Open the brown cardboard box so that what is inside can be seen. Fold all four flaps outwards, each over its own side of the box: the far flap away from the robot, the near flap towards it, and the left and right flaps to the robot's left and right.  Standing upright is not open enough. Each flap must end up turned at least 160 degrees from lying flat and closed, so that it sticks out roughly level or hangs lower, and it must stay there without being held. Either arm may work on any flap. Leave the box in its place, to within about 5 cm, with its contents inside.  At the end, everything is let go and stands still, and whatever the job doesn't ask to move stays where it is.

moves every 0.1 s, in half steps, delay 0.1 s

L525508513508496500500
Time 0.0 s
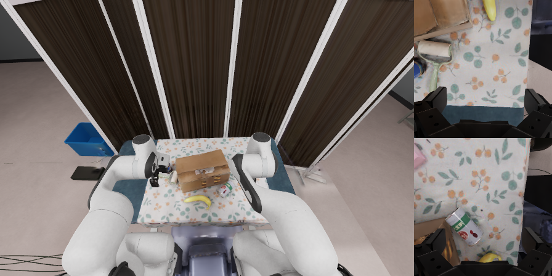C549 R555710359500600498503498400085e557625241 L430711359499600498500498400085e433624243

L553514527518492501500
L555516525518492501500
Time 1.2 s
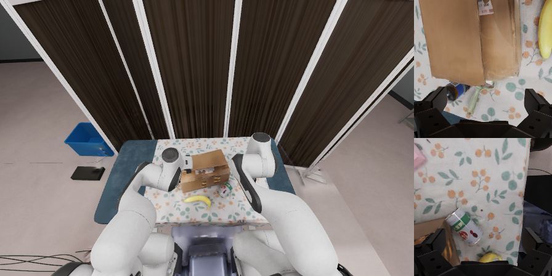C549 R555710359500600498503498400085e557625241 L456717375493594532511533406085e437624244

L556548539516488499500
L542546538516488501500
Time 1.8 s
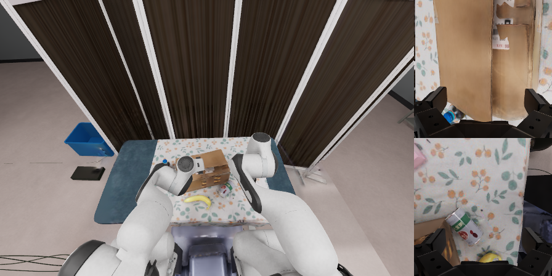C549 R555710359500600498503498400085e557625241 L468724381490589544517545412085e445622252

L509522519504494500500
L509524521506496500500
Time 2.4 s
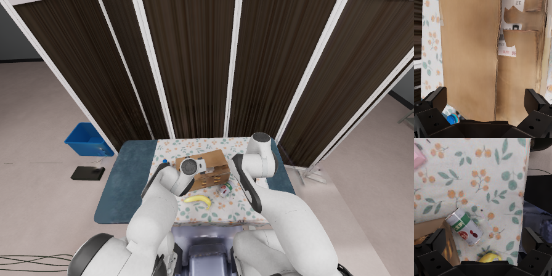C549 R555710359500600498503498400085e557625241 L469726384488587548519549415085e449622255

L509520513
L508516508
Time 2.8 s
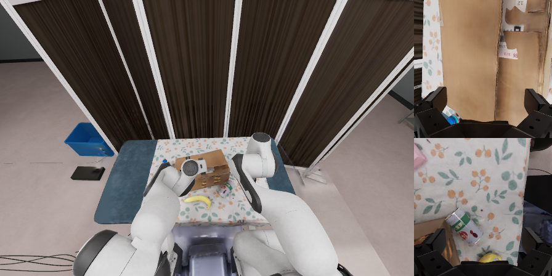C549 R555710359500600498503498400085e557625241 L469727385488586549519551416085e450622257

L506512508
L506512506
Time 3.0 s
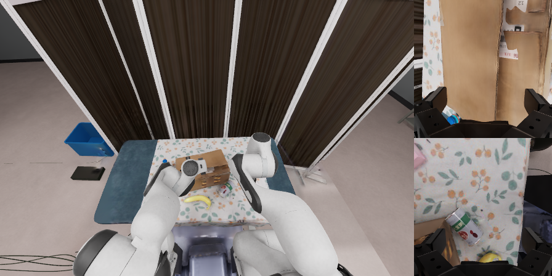C549 R555710359500600498503498400085e557625241 L469728385487586549519551416085e450622257

L506510504
L504506502
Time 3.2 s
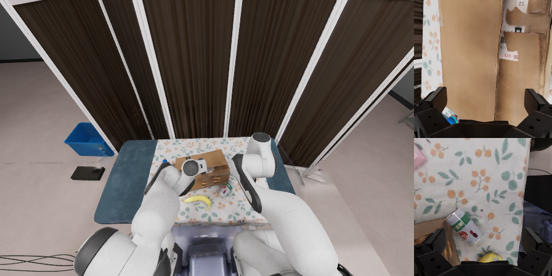C549 R555710359500600498503498400085e557625241 L470729385488586549520550416085e450621258

hold
hold
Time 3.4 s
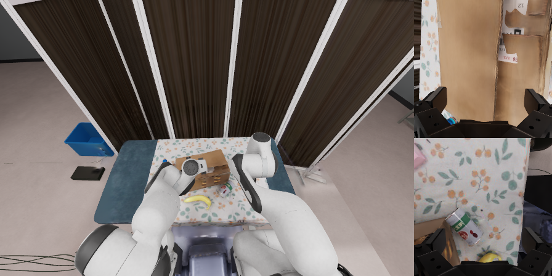C549 R555710359500600498503498400085e557625241 L470729386488587548520550415085e450621260

hold
hold
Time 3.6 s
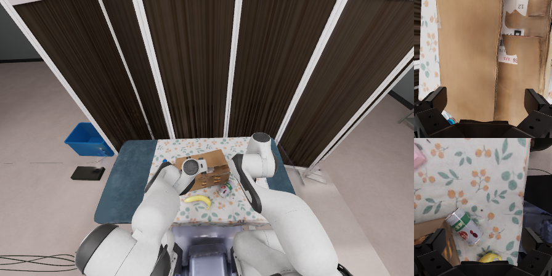C549 R555710359500600498503498400085e557625241 L471729386488587548520549415085e450621260

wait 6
L495514520
L494530542
L491530560
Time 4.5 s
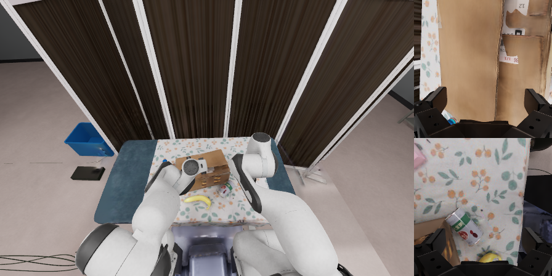C549 R555710359500600498503498400085e557625241 L470730386487586549519551416085e451621261

L492528572
L496504568494498492500
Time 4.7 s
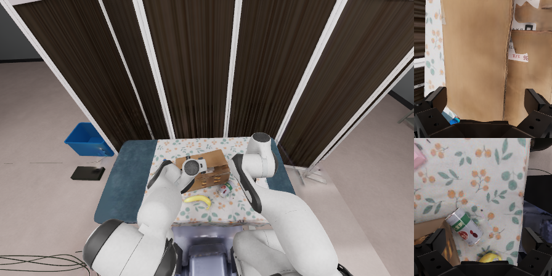C549 R555710359500600498503498400085e557625241 L468731390485585550518553417085e453621264

L500482562494500492500
L506448562494516494500
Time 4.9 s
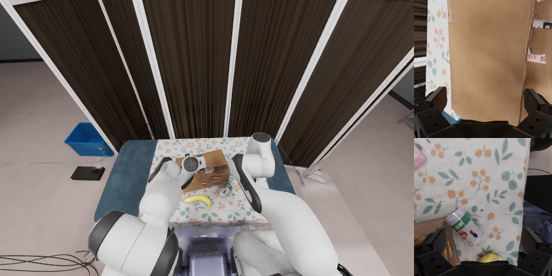C549 R555710359500600498503498400085e557625241 L467731396486585550521552417085e453620270

L506422566494534498500
L503410580492548498500
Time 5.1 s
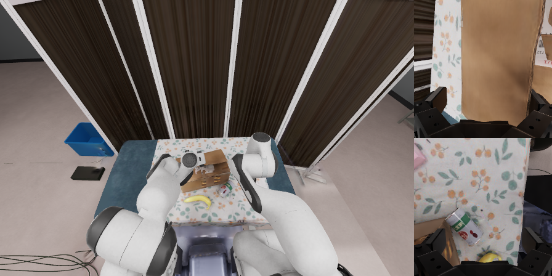C549 R555710359500600498503498400085e557625241 L467727399488585552518553417085e451619271

L505412588490554497500
L513438591488554497500
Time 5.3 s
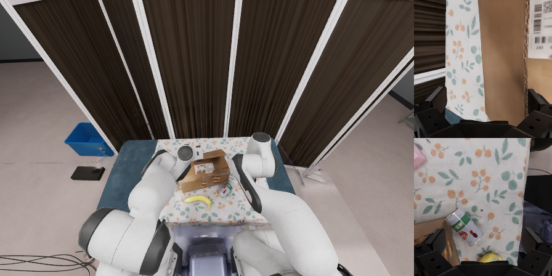C549 R555710359500600498503498400085e557625241 L466718405493584554507554416085e447618272

L519462593488550495500
L525480588488544495500
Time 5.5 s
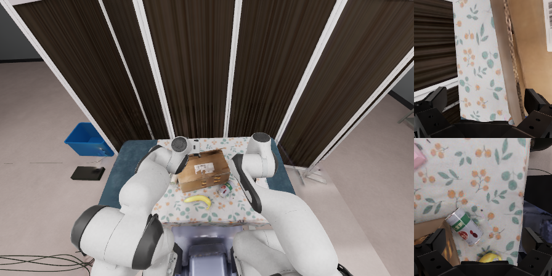C549 R555710359500600498503498400085e557625241 L465710412499584554496554416085e443618275

L531496592488542495500
L535502596490544495500
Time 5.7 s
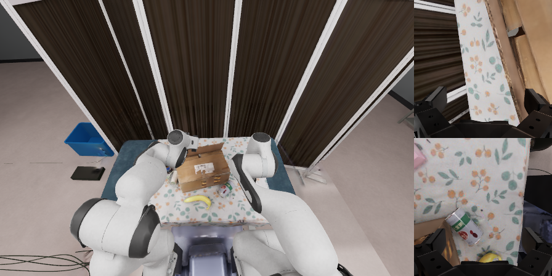C549 R555710359500600498503498400085e557625241 L466708418504585553487553416085e440617280

L535504594490542495500
L535516596488542497500
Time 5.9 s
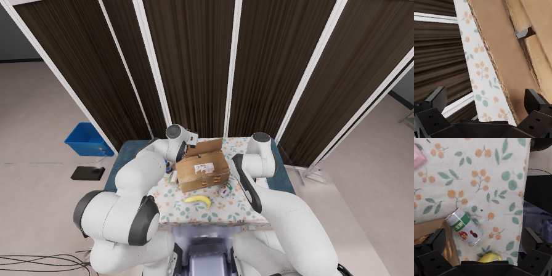C549 R555710359500600498503498400085e557625241 L467707424509585551479552417085e438618286

L536526598484542499500
L537532594482540499500
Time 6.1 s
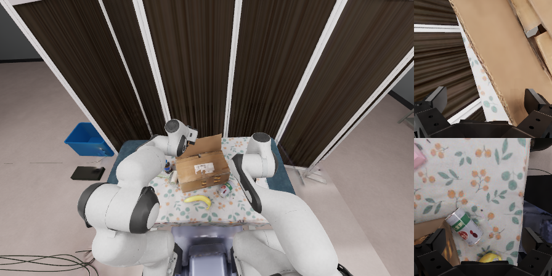C549 R555710359500600498503498400085e557625241 L468707431513586549471550419085e437619293

L539542594476538501500
L541552592472538504500
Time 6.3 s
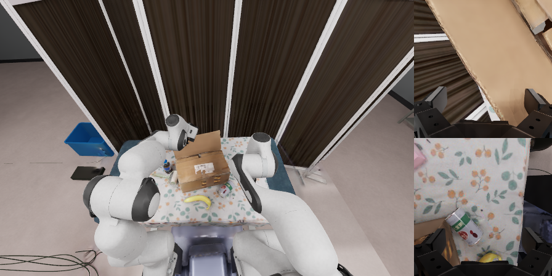C549 R555710359500600498503498400085e557625241 L470708437515588544463547420085e436620301

L537552582474534505500
L534558578471534510500
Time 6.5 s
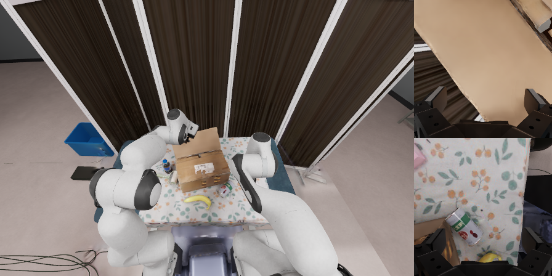C549 R555710359500600498503498400085e557625241 L472711442518591537456541420085e435623309

L532566572467536516500
L526550536469538524500
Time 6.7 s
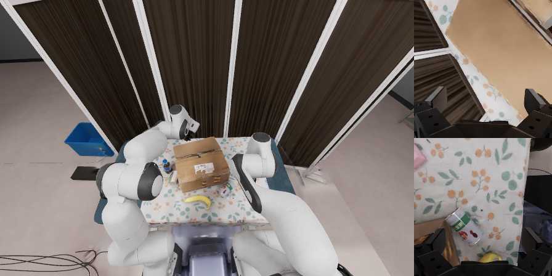C549 R555710359500600498503498400085e557625241 L473715446517594530450534421085e434627317

L522530507472540526500
L518520471476542527500
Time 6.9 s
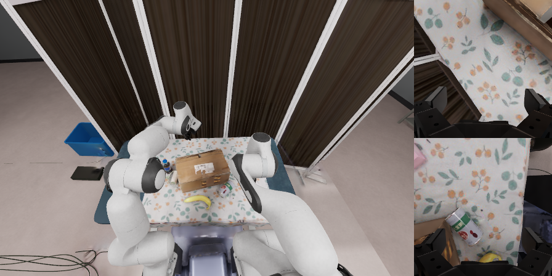C549 R555710359500600498503498400085e557625241 L474719449513597521442525422085e434631323

L511514443476544529500
L506516426476544529500
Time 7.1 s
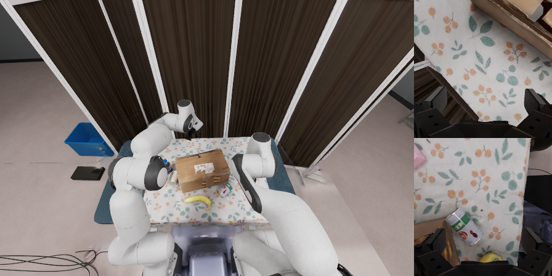C549 R555710359500600498503498400085e557625241 L475721447508599514434516427085e435633326

L503520418476542531500
L503522412476542531500
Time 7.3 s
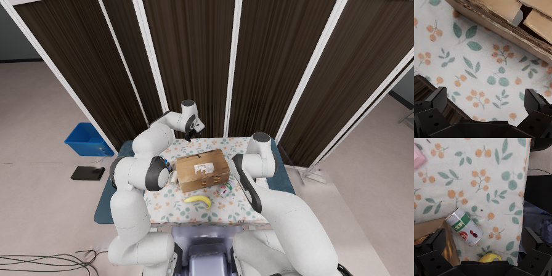C549 R555710359500600498503498400085e557625241 L476722443502600509426507433085e437633326

L501522408476542531500
L499524404476544529500
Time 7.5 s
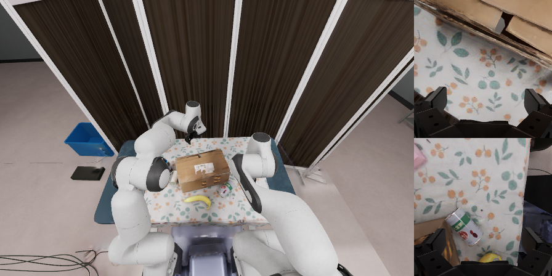C549 R555710359500600498503498400085e557625241 L476724438494600504421498439085e438633326

L497524406478542527500
L494516422483534521500
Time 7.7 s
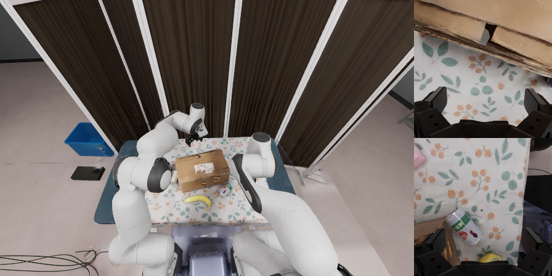C549 R555710359500600498503498400085e557625241 L476726433487599500416489447085e439633325

L494514430485528519500
L494512436485526517500
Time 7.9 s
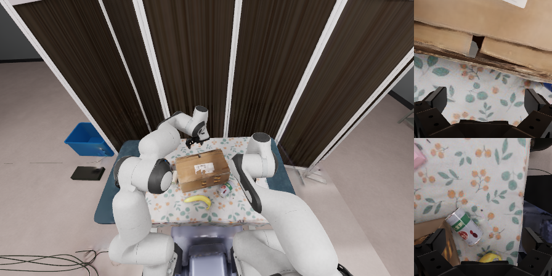C549 R555710359500600498503498400085e557625241 L476728428482598497413483453085e441633325

L493510440485524515500
L495510444485522513500
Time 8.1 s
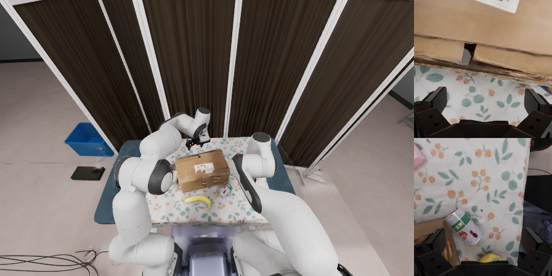C549 R555710359500600498503498400085e557625241 L476730425477597496412477459085e441632324

L497506450487520511500
L497506456487522511500
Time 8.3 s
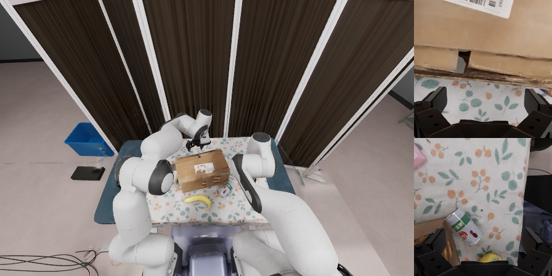C549 R555710359500600498503498400085e557625241 L476731423475597495411475461085e442632324

L496506458485524513500
L498508460483526515500
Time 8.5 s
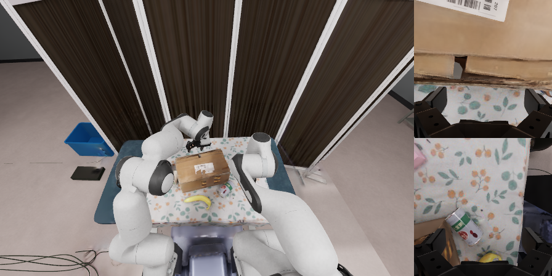C549 R555710359500600498503498400085e557625241 L475732422472596494411472464085e442632324

L500510462483526515500
L502510468485520511500
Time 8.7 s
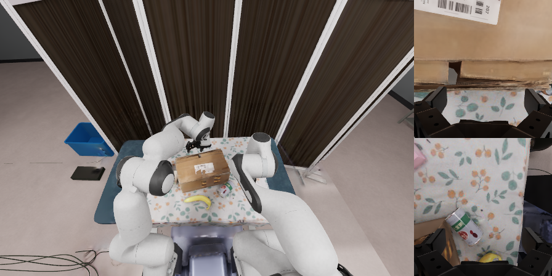C549 R555710359500600498503498400085e557625241 L475732420468595494411468469085e443632324

L503510476488514507500
L503510480490510503500
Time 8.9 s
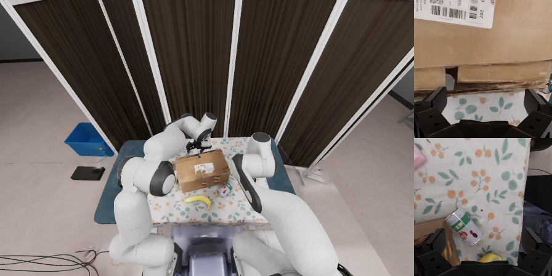C549 R555710359500600498503498400085e557625241 L475732419465593493411465472085e443632323

L503508484490510501500
L503508484490510501500
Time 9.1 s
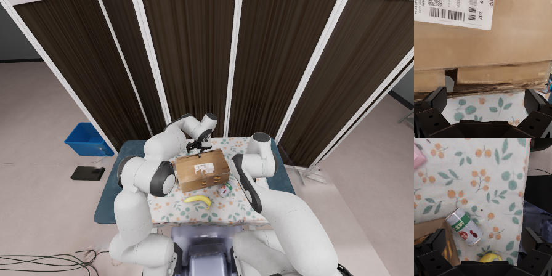C549 R555710359500600498503498400085e557625241 L475732419464593493411464473085e444632323

L503508484490508501500
L505508486492506502500
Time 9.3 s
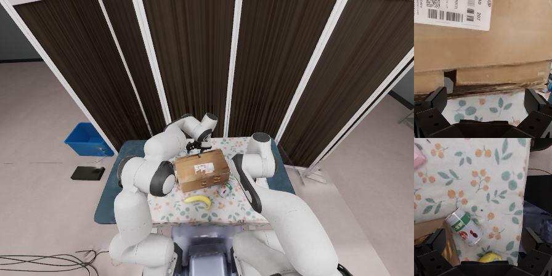C549 R555710359500600498503498400085e557625241 L475732418464593493410463475085e444632323

L507508490496504500500
L504504496
